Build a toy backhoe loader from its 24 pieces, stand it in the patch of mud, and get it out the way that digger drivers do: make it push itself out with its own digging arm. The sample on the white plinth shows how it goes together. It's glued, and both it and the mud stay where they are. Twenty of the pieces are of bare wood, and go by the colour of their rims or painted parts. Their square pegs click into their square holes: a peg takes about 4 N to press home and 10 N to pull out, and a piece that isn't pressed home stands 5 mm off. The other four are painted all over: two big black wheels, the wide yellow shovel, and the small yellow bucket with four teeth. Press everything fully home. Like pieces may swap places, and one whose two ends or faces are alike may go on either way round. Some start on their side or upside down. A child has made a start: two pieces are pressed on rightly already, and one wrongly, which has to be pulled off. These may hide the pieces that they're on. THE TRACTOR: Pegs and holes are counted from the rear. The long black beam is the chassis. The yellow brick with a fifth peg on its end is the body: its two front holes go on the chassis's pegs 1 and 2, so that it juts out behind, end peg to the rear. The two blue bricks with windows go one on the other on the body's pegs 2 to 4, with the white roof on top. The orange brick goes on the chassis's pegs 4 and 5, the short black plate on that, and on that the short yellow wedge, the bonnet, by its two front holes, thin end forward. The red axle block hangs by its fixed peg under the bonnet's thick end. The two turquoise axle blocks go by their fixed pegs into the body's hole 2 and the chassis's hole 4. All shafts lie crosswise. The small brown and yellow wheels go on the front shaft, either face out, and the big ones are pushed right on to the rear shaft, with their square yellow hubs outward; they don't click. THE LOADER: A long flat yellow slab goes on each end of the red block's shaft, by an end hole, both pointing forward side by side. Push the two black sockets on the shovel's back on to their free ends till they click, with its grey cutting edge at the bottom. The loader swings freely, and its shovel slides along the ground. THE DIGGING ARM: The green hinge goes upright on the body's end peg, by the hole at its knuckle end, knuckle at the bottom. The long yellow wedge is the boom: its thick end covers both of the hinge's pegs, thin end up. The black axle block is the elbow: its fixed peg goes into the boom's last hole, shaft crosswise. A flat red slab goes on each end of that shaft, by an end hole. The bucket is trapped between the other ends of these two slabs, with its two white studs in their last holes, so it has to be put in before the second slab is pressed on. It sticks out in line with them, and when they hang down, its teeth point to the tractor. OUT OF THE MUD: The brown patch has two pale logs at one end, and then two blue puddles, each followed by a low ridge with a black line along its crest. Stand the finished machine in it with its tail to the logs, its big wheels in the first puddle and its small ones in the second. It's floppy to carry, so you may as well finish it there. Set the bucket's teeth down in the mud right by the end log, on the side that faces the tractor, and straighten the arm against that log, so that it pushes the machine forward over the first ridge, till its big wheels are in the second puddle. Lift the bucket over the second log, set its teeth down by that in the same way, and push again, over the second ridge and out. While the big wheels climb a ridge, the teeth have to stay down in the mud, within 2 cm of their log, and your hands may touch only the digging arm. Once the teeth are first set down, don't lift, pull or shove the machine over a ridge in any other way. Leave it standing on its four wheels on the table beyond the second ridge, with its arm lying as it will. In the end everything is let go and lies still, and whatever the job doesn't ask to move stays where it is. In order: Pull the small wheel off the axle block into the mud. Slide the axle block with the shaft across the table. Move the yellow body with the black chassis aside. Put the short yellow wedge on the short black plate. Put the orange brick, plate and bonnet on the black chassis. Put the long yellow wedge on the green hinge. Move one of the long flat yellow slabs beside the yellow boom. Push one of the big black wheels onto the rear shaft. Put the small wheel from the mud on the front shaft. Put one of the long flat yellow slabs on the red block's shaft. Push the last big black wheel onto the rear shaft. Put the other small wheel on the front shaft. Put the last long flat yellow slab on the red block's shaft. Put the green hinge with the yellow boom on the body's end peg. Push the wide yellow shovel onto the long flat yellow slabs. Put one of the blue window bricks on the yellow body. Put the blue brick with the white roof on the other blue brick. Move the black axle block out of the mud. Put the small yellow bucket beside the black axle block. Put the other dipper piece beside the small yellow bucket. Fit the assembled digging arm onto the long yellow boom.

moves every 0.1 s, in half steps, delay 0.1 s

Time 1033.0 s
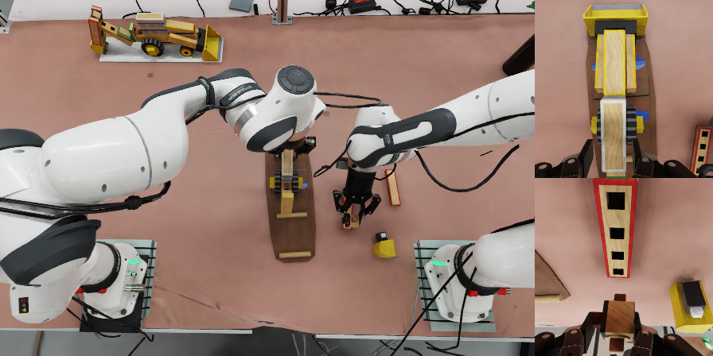C572 R558747291491569428599501489043e626606298 L510716334500600499600500498044e416607273

R492510500506496496490
R492508502506496496490
R492508502506496496490
R490506500506498496490
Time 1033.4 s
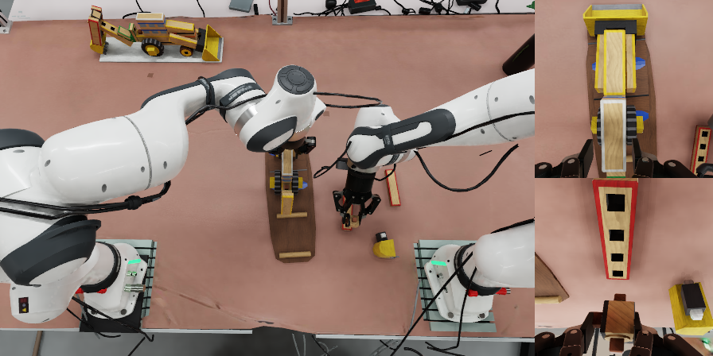C572 R558748291492569428599501490043e626607299 L510716334500600499600500498044e416607273

R492504500
R494502500
hold
hold
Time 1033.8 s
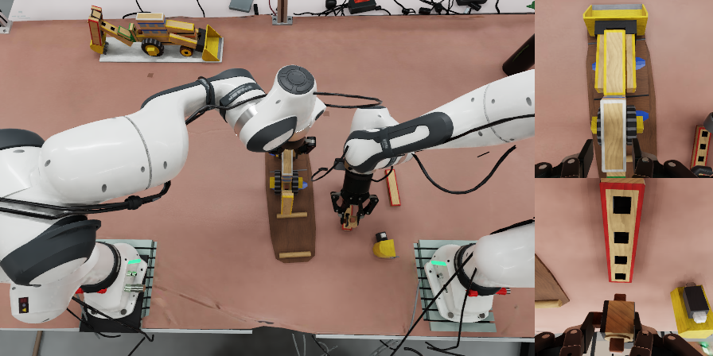C572 R557748291494571430600500491043e625607299 L510716334500600499600500498044e416607273

hold
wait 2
R502508500500502502490
R502516498500504504490
R504522498500504504490
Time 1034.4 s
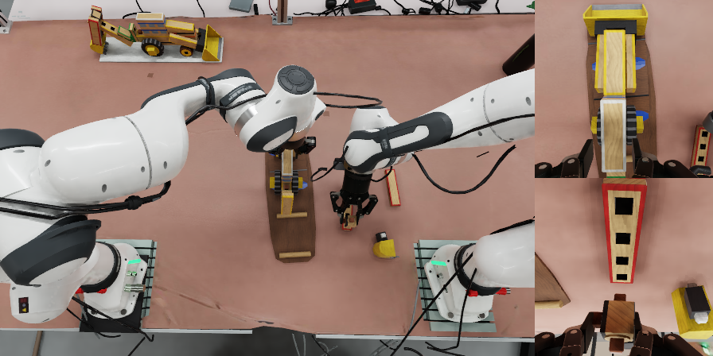C572 R556749292493571430600500490043e625607299 L510716334500600499600500498044e416607273

R506524496500504504490
R508524494500504504490
R510520494
R512518496
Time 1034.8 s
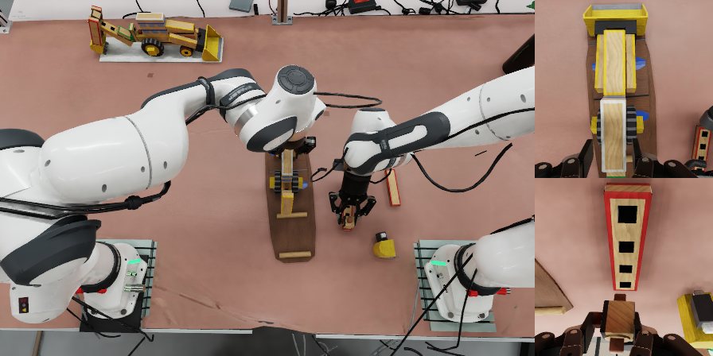C572 R556752292491571431599501488043e625609302 L510716334500600499600500498044e416607273

R514516496
R514516498
R514514498
R514512498
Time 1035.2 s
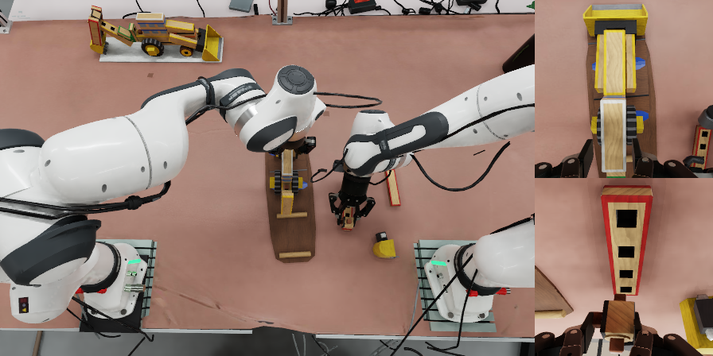C572 R555753291490571430599501487043e625610303 L510716334500600499600500498044e416607273

R514508498
R514506498
R514506498
R514506498
R512504498
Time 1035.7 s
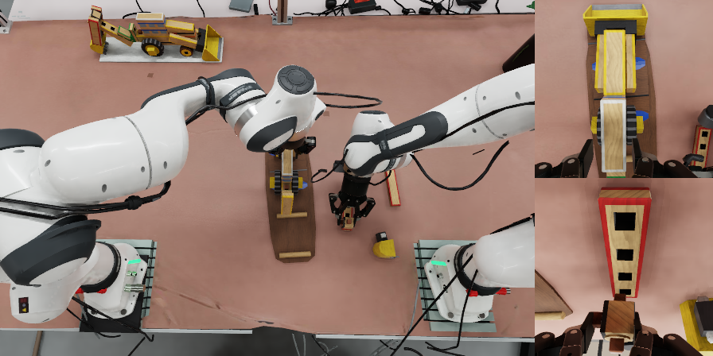C572 R556754291490571430599501487043e625610304 L510716334500600499600500498044e416607273

R510504498
R506500500
hold
hold
